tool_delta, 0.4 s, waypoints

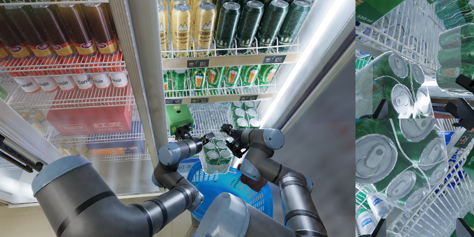R 252 816 498, -30 80 53, -69 -56 46, 88. L 147 804 462, 59 61 53, 64 -76 16, 87. Camera 890, 0 80 60, 100 0 0

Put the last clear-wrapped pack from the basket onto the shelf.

R502497506500500500499 L498495504500500500501
